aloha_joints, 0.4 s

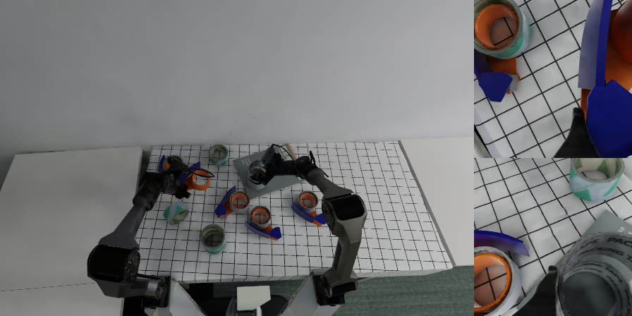R joints 10 115 -72 69 38 -101, 435 -75 114, 36 66 -66, 87 -48 -1, 83. L joints -11 86 -59 -4 45 25, 337 235 157, 37 -10 -93, -50 -86 -11, 43. Camera -95 20 1066, 52 -1 -85, -1 -100 0
[-0.189, 1.502, -1.031, -0.069, 0.784, 0.431, 0.44, 0.175, 2.011, -1.261, 1.199, 0.662, -1.770, 0.84]

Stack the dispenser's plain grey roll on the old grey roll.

[-0.189, 1.503, -1.031, -0.069, 0.784, 0.431, 0.00, 0.168, 2.006, -1.258, 1.204, 0.672, -1.770, 0.43]
